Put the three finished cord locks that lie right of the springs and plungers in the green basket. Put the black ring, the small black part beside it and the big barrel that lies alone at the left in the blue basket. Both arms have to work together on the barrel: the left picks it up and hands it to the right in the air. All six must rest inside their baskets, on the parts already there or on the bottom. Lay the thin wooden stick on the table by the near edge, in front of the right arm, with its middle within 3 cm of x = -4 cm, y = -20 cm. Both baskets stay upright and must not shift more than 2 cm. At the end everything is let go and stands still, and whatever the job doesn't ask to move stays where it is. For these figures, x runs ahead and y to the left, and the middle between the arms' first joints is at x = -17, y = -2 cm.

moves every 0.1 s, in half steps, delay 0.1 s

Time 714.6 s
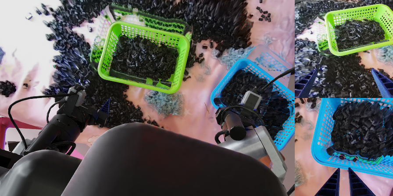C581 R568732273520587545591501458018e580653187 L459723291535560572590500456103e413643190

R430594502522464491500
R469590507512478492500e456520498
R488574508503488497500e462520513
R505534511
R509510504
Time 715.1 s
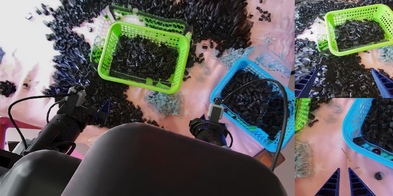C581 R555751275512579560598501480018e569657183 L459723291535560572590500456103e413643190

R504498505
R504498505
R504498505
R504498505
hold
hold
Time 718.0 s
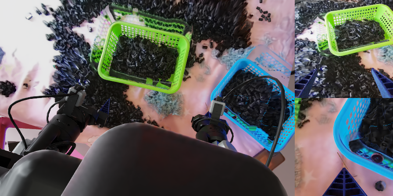C581 R558755277513579560598500479000e567659188 L459723291535560572590500456103e413643190

R493490496
R496498501
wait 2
R500506506500502500514
R500516513500504500514
R504522520502506499517
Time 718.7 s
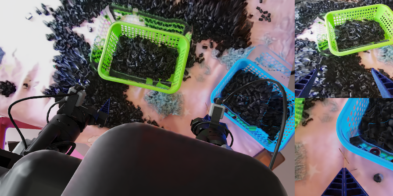C581 R556754276513579560598500478008e567658185 L459723291535560572590500456103e413643190

R507524523502506499508
R508522521499506498500
R508516519
R505514517
R506512515
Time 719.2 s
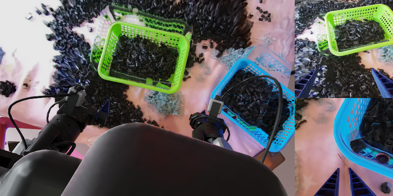C581 R557759280516579559597499474019e563661190 L459723291535560572590500456103e413643190

R504508513
R503504512
R503502510500500500496
R501504504
R501504502500500500482
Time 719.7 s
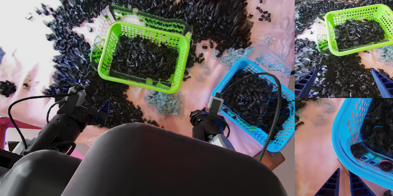C581 R558761282516579559597499474017e562661193 L459723291535560572590500456103e413643190

R502502499500500500484
R503502497500502500495
R501504496
R501504496e509498504
R503504495e511498503
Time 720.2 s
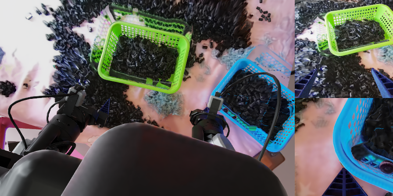C581 R558761283517578560596500474001e562661193 L459723291535560572590500456103e413643190

R497490484
R495476474
R491460467
R487450464
R491468478
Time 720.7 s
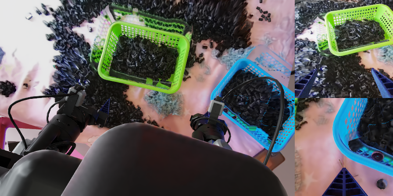C581 R557755277517579559596499473001e565660188 L459723291535560572590500456103e413643190

R494490495
hold
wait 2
R493498477496494501500
R488498451494490502500
R480502418492488502500
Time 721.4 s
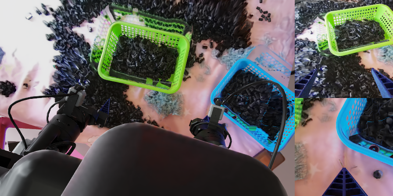C581 R556752273515580559597499476001e568657183 L459723291535560572590500456103e413643190

R473502400490484503500
R471506387490482501500
R471506387490484501500
R471512394488484503500
R475516407490484503500
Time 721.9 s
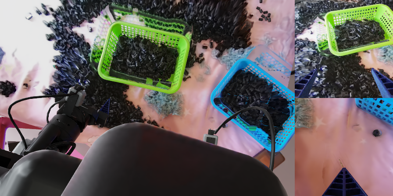C581 R550754246506585553599499490001e571650169 L459723291535560572590500456103e413643190

R482522439494490502500e483488470
R488530460e474500481
R497522484
R502514493
R501506502500500500515
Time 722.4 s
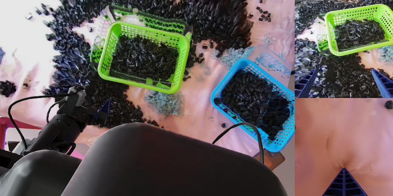C581 R546759234502587550600500496001e569648163 L459723291535560572590500456103e413643190

R501504504500500500515
R499502504502500499510
R499500502
hold
hold
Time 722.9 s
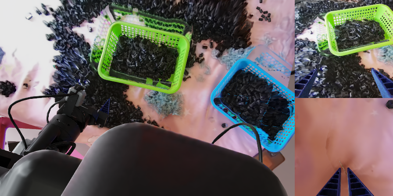C581 R546760235502587550600500496014e569648163 L459723291535560572590500456103e413643191

hold
R501474496 L471504500496496501500
R500448492 L439508499492492502500
R497436488500498500515 L402512499489486505489
R495432489501498502515 L383516499485482504489
R496458493501500502508 L373520499483480505475
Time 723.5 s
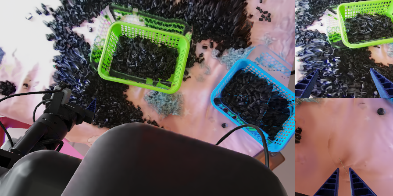C581 R547750233503587550600499496024e572644159 L445725291529565570593498463096e407640192

R496486499 L369524501483480507480
L370528503483482507471
L370532504483482507481
L373536508483480507472
L374542510483480507480
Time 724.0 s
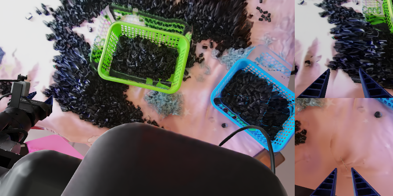C581 R547746232502587550600500496028e574641158 L412733292514576563598498481052e395635199

L384552515483482505479
L394562521485484504488
L433562521491490505494
L464558519497496503500
L491532511
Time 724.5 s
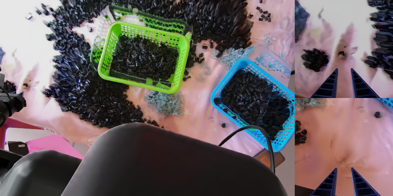C581 R546746232502587550600500496028e574641158 L388747296503584555600500494026e387636214

L494510502
hold
hold
L498514509498494501500
L497528520498488501500
L500530527502486499500
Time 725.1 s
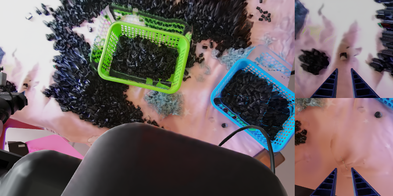C581 R546746232502587550600500496028e574641158 L387751298501584554600501497026e389640219

L498530523502486499500
L497530520500492500500
L498530521
L498522515
L498512509
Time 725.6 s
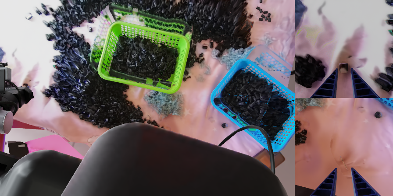C581 R546746232502587550600500496028e574641158 L387759303497584554600500504026e395647225

L497504503500500500474
L499500502500500500474
L498500501500500500485
L500500500500500500485
L500500500500500500485
L500482494
L500466487
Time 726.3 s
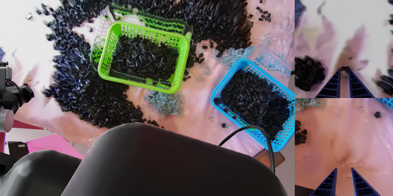C581 R546746232502587550600500496028e574641158 L387759304497584554600501504015e394647226

L501452481
L502442477
L502464485
L503488495
hold
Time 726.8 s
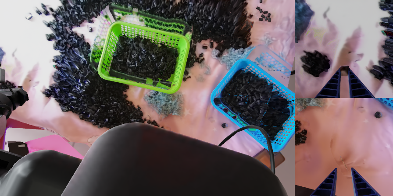C581 R546746232502587550600500496028e574641158 L387750300497584554600501504015e392642216

hold
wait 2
L514470498501508498490
L528442496503518495490
L569430488508540491490
L608430477511554486490
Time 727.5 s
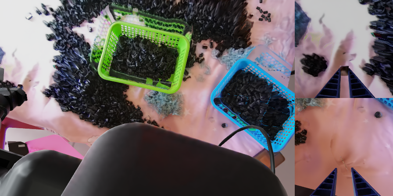C581 R546746232502587550600500496028e574641158 L392741300505583556600498494015e387635216

L628444467510560485490
L634456465510564485490
R492484509497500511500 L636466465510564485490
R486466517494500523500 L637470469512562484490
R481450543491496534500 L638474466511562482490
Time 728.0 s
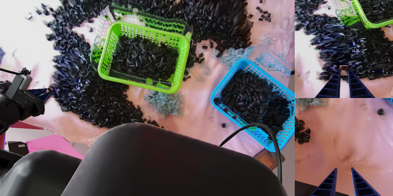C581 R545745232497588548600506495028e578640160 L425728293547573551581489442016e375618232

R469444557488496545500 L639476468510562483490
R467436578491496548500 L637480471512564484490
R461438580491496548500 L637482471514564483490
R463444580493496546500 L633486472513562486490
R483470551497498526500 L577492486508534491490
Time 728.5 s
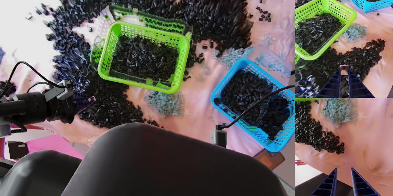C581 R533730246457582537587548494028e600632182 L461723284578559520533488406016e380620255

R488478539495498520500 L580492487508536491490
R483480528492498521500 L552500485505528494490
R491480542497498518500 L584490488509536489490
R484480538494500523500e502498541 L549504488505526496490
R483478549493500525500e488522522 L583492486507536490490
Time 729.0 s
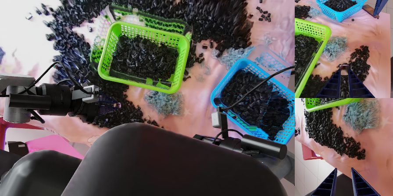C581 R527723255439573531574566492028e606628200 L481721279586552498502493400015e390626269

R482478547495502524500 L550502487505526494490
R476476553492502531500 L580494487508528491490
R464476554487500541500 L599508475508536493490
R470484555492504529500 L608500477506528492490
R478500540496504514500 L573508487503512497490
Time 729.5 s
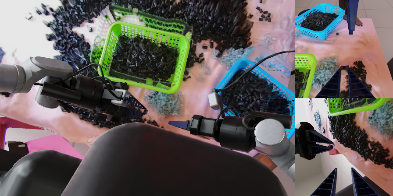C581 R518717267419554525552584486028e600637205 L503720274586545477474499403015e405632280

R488500522 L531510493
R499498511 L508504500
R506500505 L497504503
R506500505
R504500505
